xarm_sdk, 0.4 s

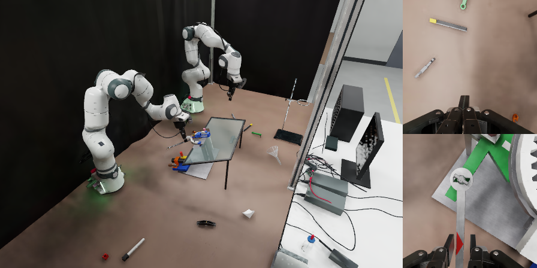R 223 -20 110, 27 5 -96, 64 -75 14, 25. L 381 401 281, -5 1 -100, 4 -100 -2, 1. Camera 954 -1103 1122, -39 70 -60, 88 48 0
right.set_servo_cartesian([223.1, -19.9, 110.2, 171.8, -13.7, 42.3])
right.set_gripper_position(243)
left.set_servo_cartesian([380.5, 401.0, 281.4, -179.1, 2.9, 2.4])
left.set_gripper_position(7)

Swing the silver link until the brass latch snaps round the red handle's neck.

right.set_servo_cartesian([204.4, -34.4, 99.6, 171.8, -14.2, 41.8])
left.set_servo_cartesian([380.6, 401.0, 281.4, -179.1, 2.9, 2.4])
left.set_gripper_position(5)
